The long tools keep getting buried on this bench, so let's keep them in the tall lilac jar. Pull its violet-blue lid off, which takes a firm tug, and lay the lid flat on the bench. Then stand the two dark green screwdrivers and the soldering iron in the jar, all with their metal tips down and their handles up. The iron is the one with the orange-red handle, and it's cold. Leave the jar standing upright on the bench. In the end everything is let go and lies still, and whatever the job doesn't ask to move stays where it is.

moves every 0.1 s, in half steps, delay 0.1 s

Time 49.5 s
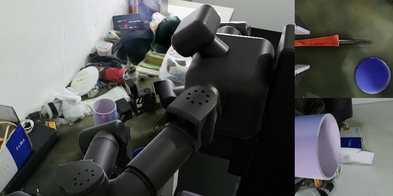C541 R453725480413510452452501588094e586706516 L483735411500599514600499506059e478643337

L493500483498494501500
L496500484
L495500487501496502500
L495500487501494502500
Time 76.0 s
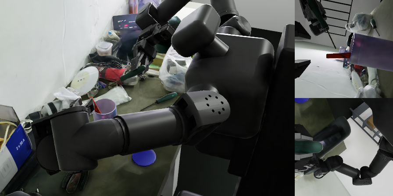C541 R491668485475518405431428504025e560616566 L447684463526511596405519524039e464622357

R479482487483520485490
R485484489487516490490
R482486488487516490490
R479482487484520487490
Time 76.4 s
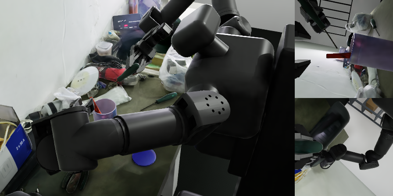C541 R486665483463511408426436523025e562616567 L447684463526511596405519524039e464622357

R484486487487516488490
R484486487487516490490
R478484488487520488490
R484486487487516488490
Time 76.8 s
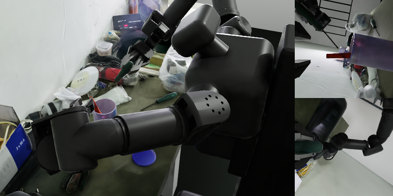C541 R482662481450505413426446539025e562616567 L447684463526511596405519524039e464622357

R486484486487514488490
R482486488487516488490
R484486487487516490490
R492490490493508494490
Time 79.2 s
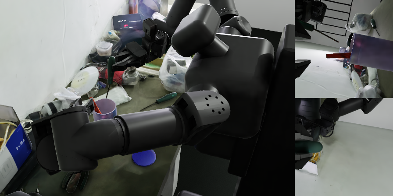C541 R469655476422501437438481576025e557613565 L447684463526511596405519524039e464622357

R498496494
R498496494497502497490
R498494494
R499494492497502499490
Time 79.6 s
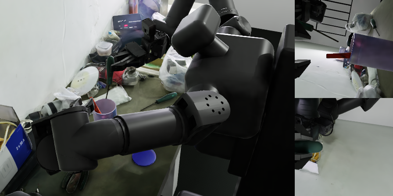C541 R468655476421501439440483578025e556612564 L447684463526511596405519524039e464622357

R498494494497504499490
R500496494
R502498495
R502498495
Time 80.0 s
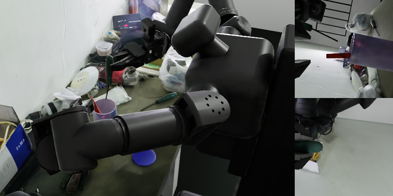C541 R468654475419501441441485580025e555612564 L447684463526511596405519524039e464622357

R503498497
R503498497
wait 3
R500510500499500498490
R499522503498500494490
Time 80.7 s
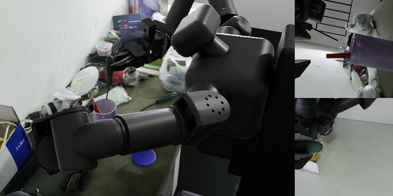C541 R468654475420501440441485579025e555612564 L447684463526511596405519524039e464622357

R496532506497500493490
R496532506498500494490
R496532506
R496532506
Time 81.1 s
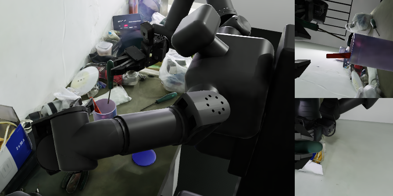C541 R468660475420503440440488579025e553615564 L447684463526511596405519524039e464622357

R494532507499502498490
R493532505
R495532504
R495532504
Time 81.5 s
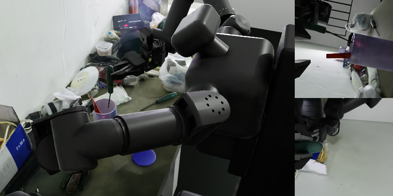C541 R467665476420503440440489580025e550618564 L447684463526511596405519524039e464622357

R495530504499500498490
R495528504
R495530504
R495532504
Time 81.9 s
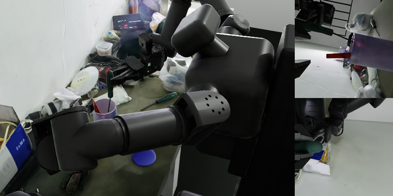C541 R467670476420503440440489579025e547622564 L447684463526511596405519524039e464622357

R495532504
R493532505
R493532505
R496532506
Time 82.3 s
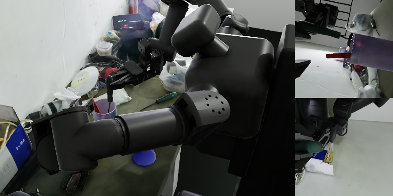C541 R466677477420503440440489579025e544626564 L447684463526511596405519524039e464622357

R497522503
R497522503
R495524504
R495532504
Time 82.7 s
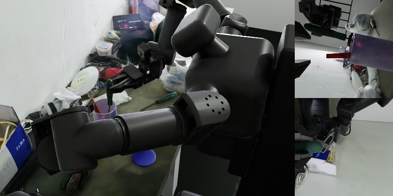C541 R465681477420503440440489579025e542630563 L447684463526511596405519524039e464622357

R495532504
R495532504
R495532504
R495530504
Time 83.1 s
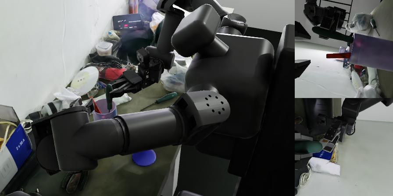C541 R465687478420503440440489579025e540634563 L447684463526511596405519524039e464622357

R497522503
R497518503
R497518503
R495520504
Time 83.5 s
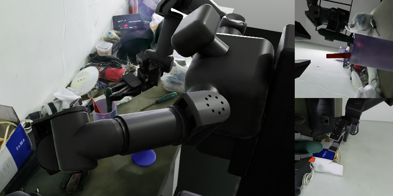C541 R464692478420503440440489579025e538637562 L447684463526511596405519524039e464622357

R497520503
R497518503
R497516503
R496512502
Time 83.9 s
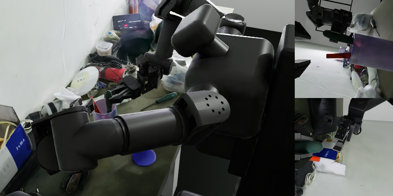C541 R464695479420503440440490579025e537640561 L447684463526511596405519524039e464622357

R498512501
R498510501
R499510503
R499510503
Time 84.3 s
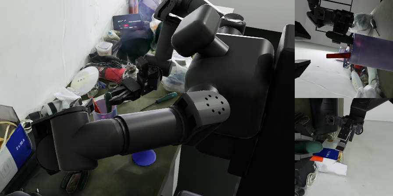C541 R463697479420503440440490579025e536641561 L447684463526511596405519524039e464622357

R499510503
R498508501
R496506502
R496506502
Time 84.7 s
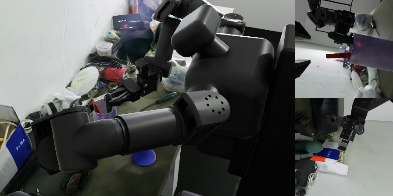C541 R463699479420503440440490579025e536642560 L447684463526511596405519524039e464622357

R499506503
R499506503
R499506503
R498506501
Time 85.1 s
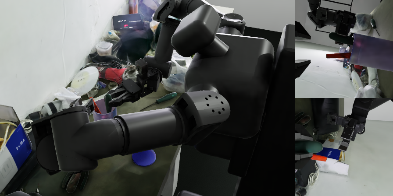C541 R463699479420503440440490580025e536643560 L447684463526511596405519524039e464622357

R500506500
R500506500
R498506501
R498506501
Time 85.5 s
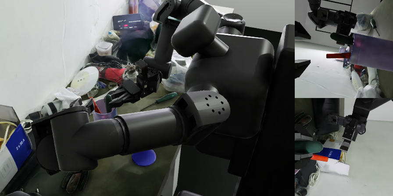C541 R463700479420503440440490580025e536644560 L447684463526511596405519524039e464622357

R499506503
R499504503
hold
hold
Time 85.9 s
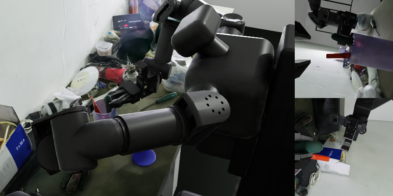C541 R463701480420503440440489580025e535644560 L447684463526511596405519524039e464622357

hold
R500500500500500500522
R500500500500500500522
R500500500500500500519
R500500500500500500506
R518482512
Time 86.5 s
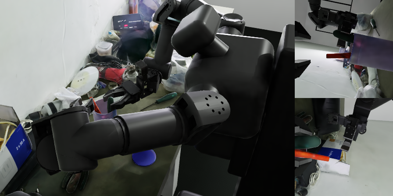C541 R463701480420503440440489580045e536644560 L447684463526511596405519524039e464622357

R537464526
R553444545
R563434552
R557438548500502500496
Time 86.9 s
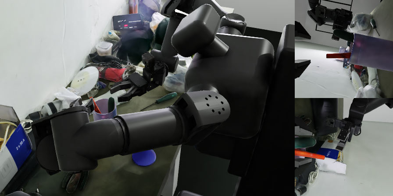C541 R469695484420503440440490579045e544639564 L447684463526511596405519524039e464622357

R546446539
R524470522
R506488508
hold
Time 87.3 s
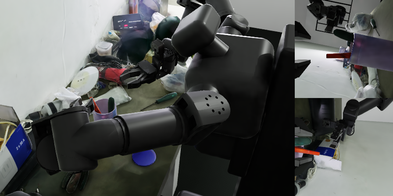C541 R479685491420503440440490579042e560630569 L447684463526511596405519524039e464622357

hold
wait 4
R503498497e500502500
R510492487500494504500e500500500
R519484473502484510500e500500500
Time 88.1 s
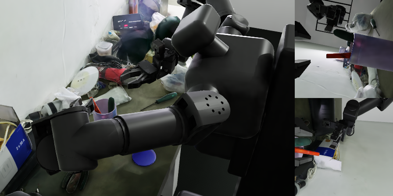C541 R479685491420503439440489579042e561630569 L447684463526511596405519524039e464622357

R530480462505476513500e500500500
R543474452507472517500e500498500
R557468444507466521500e500498500
R571470436508458525500e500498500
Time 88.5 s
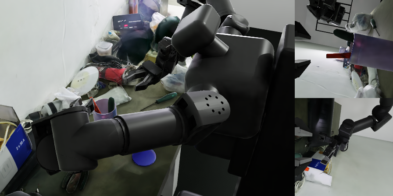C541 R486681483431499428430481568042e561630569 L447684463526511596405519524039e464622357

R583476438513454527500e500498500
R597486442516450528500e500496500
R609494449517446532500e500494500
R618510460523442534500e500496500
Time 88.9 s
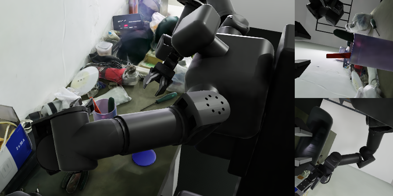C541 R507677469465497406416458533042e561629569 L447684463526511596405519524039e464622357

R623526473525440535500e500494500
R622540491528440536500e500494500
R619558509533440538500e502494499
R608572531536440539500e502494499
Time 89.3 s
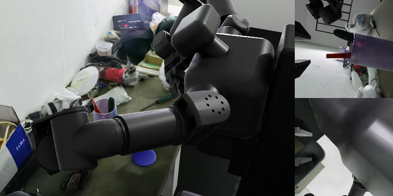C541 R534685465508514401426435485042e561628569 L447684463526511596405519524039e464622357

R592584551538442540500e500494500
R574592569541444542500e500494500
R553596586543444541500e500494500
R528596599543448541500e500496500
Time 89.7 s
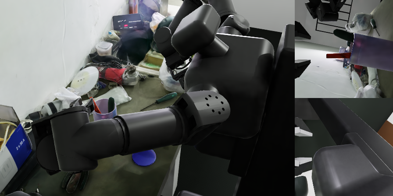C541 R552702475536544418458429443042e561627569 L447684463526511596405519524039e464622357

R506592608543452541500e500496500
R485582615545454540500e502494499
R464570617545458540500e502494499
R450558614543462541500e502494499
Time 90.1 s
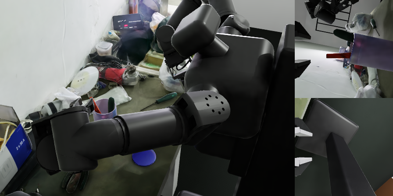C541 R555722498542578454504448415042e561626568 L447684463526511596405519524039e464622357

R438544608539468538500e504494500
R433528599538472534500e502496499
R431518589535474531500e500496500
R434508577529478529500e500496500
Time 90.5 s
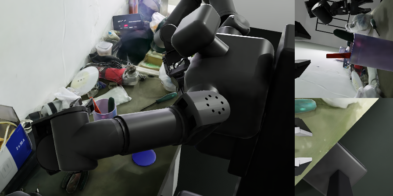C541 R541733524522597494540486409042e561625568 L447684463526511596405519524039e464622357

R440502564525482524500e502496499
R452498550521486519500e500498500
R464496534514490514500e500500500
R480496519508494508500e500500500
